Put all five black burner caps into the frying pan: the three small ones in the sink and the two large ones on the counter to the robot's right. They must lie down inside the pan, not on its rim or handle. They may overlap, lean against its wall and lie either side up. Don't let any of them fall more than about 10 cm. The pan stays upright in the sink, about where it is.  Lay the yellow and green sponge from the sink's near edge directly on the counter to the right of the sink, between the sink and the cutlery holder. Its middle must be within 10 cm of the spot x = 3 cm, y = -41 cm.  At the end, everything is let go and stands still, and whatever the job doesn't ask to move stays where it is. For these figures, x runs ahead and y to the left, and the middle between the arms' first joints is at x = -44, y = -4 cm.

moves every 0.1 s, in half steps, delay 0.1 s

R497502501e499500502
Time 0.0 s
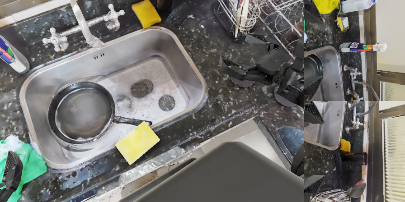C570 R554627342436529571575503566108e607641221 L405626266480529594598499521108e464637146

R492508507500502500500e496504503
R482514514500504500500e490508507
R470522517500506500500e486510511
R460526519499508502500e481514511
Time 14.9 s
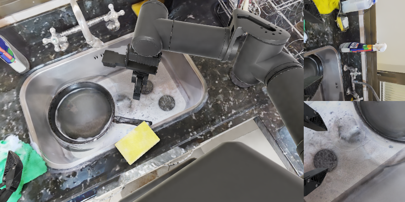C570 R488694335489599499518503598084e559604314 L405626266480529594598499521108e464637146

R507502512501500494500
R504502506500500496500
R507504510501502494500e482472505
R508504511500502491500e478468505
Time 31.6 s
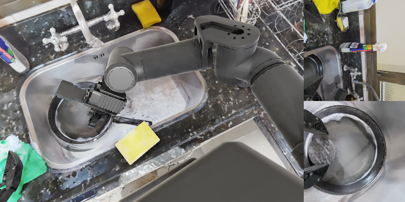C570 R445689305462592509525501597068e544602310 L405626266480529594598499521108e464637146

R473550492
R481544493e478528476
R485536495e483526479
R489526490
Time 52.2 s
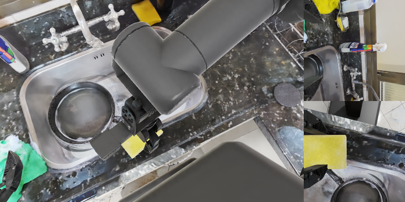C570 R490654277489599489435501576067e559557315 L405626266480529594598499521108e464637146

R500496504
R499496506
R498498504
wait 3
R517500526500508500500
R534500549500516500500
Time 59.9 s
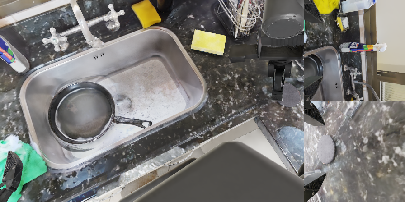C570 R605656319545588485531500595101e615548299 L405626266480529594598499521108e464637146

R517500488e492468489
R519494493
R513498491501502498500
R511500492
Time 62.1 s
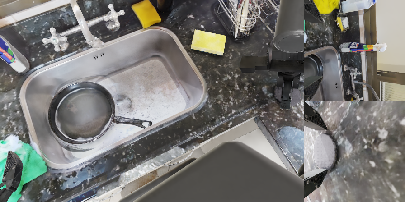C570 R615665314545588484535500594087e621552296 L405626266480529594598499521108e464637146

R499504493497500501494
R499506493497502501494
R495482496499502502488
R491460496
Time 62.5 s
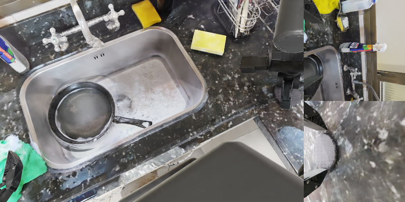C570 R615664314545588483535500594087e621552296 L405626266480529594598499521108e464637146

R478442505
R466440506e467446500
R477462511e470456503
R495484511
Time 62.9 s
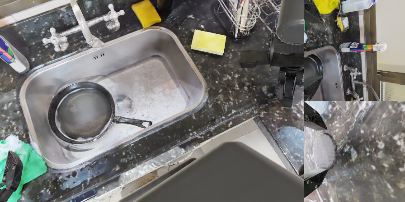C570 R610654313544588483535501594087e619546295 L405626266480529594598499521108e464637146

hold
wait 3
R471500502502498501490
R441502499503498504490
R435502503502498505490
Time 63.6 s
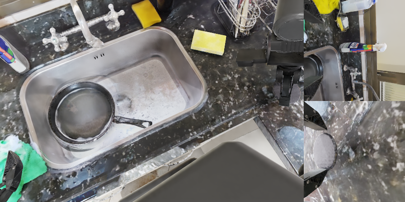C570 R604655313543589484535500594087e614543297 L405626266480529594598499521108e464637146

R436502501500498504490
R431502501500498504490
R429502500502498505490
R429502500
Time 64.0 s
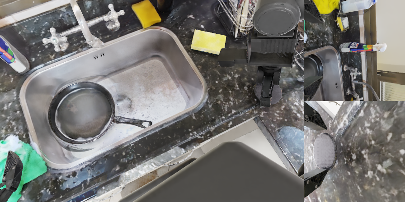C570 R592655313540590484534501594087e604539300 L405626266480529594598499521108e464637146

R429502500502498505490
R430502503504498506490
R430502498502498505490
R428502499502498505490
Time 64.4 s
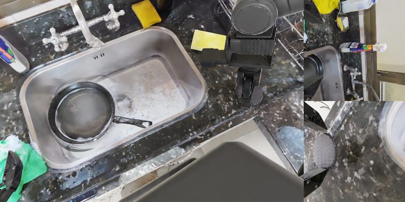C570 R577655312536592486534502594087e593535303 L405626266480529594598499521108e464637146

R428504499502498505490
R428502502502498505490
R427502501502498505490
R428504499502498505490
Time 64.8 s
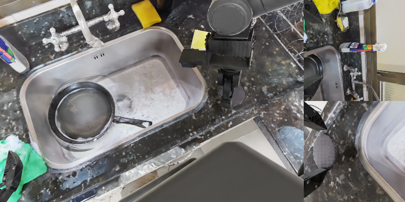C570 R561656312532594487533502594087e581533305 L405626266480529594598499521108e464637146

R428504499504498506490
R426504498503498508490
R426504498503498508490e462508506
R426506498502498510490e470512508
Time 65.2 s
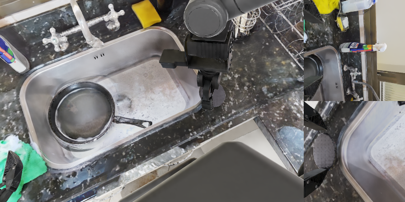C570 R546657311527596489532502595087e572533305 L405626266480529594598499521108e464637146

R424510497503496512490
R427510496503496512490
R427510496505498513490
R426512498506498516490
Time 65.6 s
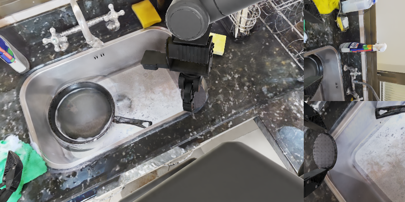C570 R531659311518598492531502595087e566535306 L405626266480529594598499521108e464637146

R428514497505496518490
R429516495504496520490
R427518495506496520490
R430518494505496522490e508526517
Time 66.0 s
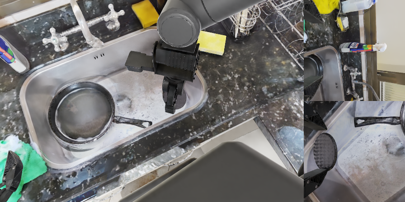C570 R516662311505600497528502596087e564537307 L405626266480529594598499521108e464637146

R431518492505496522490e512532521
R429520491504496524490
R429520491504496524490
R431520492505496522490
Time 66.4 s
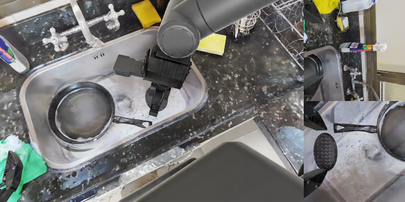C570 R503665311490600501525501597087e565542310 L405626266480529594598499521108e464637146

R430520494505496522490
R431520492505496522490
R431520492504496520490
R432522490504496520490e487546518
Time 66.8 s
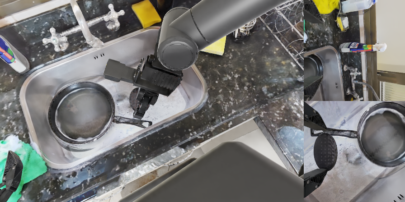C570 R487669310473596505522501597087e563549313 L405626266480529594598499521108e464637146

R430522494505498518490e485550517
R432524490501500516490
R428524493502498514490
R430526494501498512490
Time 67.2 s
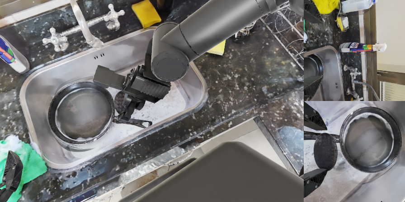C570 R475673309463593508521500598087e559556315 L405626266480529594598499521108e464637146

R430528494501498507490
R430528494
R431528492e453554496
R433532493e458564496
